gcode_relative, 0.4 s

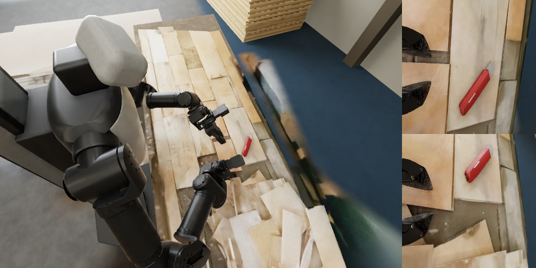R 446 -154 14, 60 13 -79, -5 -98 -20, 41. L 473 21 33, 52 -21 -83, -15 -98 16, 40. Camera 145 -460 970, 20 50 -84, 93 -37 0

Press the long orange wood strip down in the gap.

T1 G91 G1 X0.4 Y0.3 Z-1.0 A0.0 B0.0 C0.0 S39.3
T2 G91 G1 X6.9 Y84.3 Z-4.8 A7.3 B-0.1 C0.1 S39.6
